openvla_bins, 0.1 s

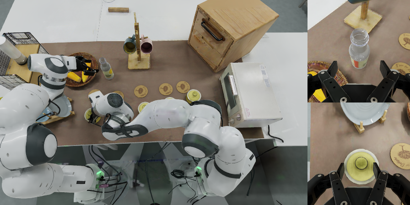R -371 70 985, -60 23 77, 15 -91 39, 66. L -364 -224 1020, 56 -13 82, 62 73 -30, 87. Camera 1025, 0 -38 -92

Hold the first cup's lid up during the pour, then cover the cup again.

128 128 128 128 128 128 192 128 128 128 128 128 128 254
